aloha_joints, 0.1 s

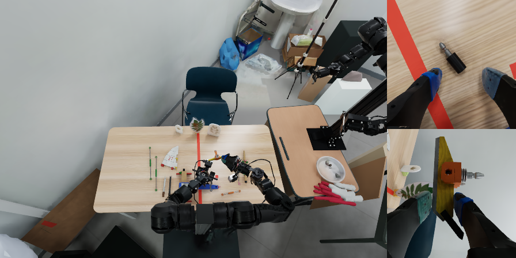R joints 15 69 -42 92 -25 -21 40, 310 -138 279, 53 84 -9, 8 6 100, 23. L joints -26 6 56 51 -25 23 39, 317 -66 20, 46 -20 -86, -41 -91 -1, 46. Camera -97 46 1329, 49 -3 -87, -4 -100 1
[-0.449, 0.099, 0.976, 0.887, -0.440, 0.396, 0.682, 0.50, 0.264, 1.206, -0.735, 1.597, -0.434, -0.365, 0.697, 0.25]

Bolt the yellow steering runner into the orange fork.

[-0.467, 0.126, 0.974, 0.810, -0.449, 0.378, 0.641, 0.50, 0.264, 1.206, -0.735, 1.597, -0.434, -0.365, 0.697, 0.00]
